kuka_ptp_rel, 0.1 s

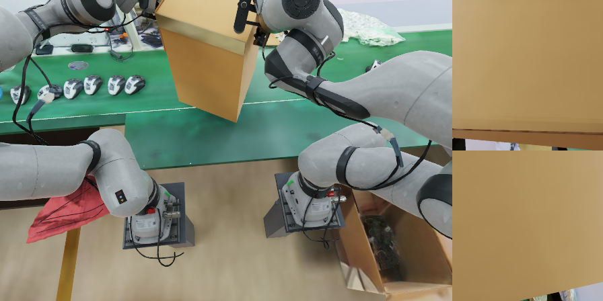R joints 21 -50 7 -156 -26 146 -29, 417 -132 451, 73 1 -68, 65 -30 70, 72. L joints -67 -41 52 -136 2 149 111, 541 144 455, 44 -60 -67, -64 31 -70, 72. Camera -259 38 965, 43 -4 -90, -9 -100 0

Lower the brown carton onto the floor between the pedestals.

R: PTP_REL {A1 1.61, A2 -1.08, A3 -1.94, A4 0.08, A5 0.16, A6 -1.16, A7 -2.35}
R: GRIP(71.4)
L: PTP_REL {A1 3.78, A2 -1.19, A3 -4.86, A4 -2.09, A5 0.72, A6 0.29, A7 -4.08}
